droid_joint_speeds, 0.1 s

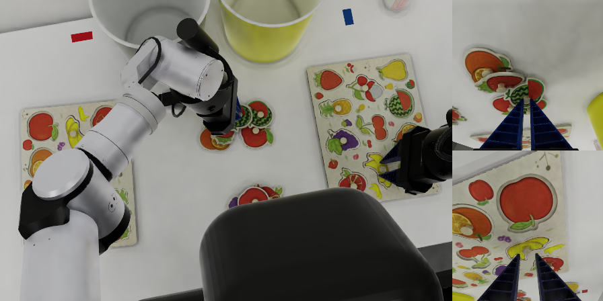R joints -5 -79 34 -108 -83 44 37, 237 -312 27, 8 27 -96, -94 33 2, 25. L joints -67 14 -57 -48 74 66 -25, 404 -52 26, -5 -29 -96, 97 -26 3, 11. Camera 104 31 1112, 21 -4 -98, -20 -98 0

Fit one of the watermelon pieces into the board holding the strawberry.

[-0.23, -0.05, 0.01, -0.27, 0.29, 0.31, 0.55, 0.76, -0.18, -0.12, 0.05, 0.21, 0.06, 0.07, 0.04, 1.00]
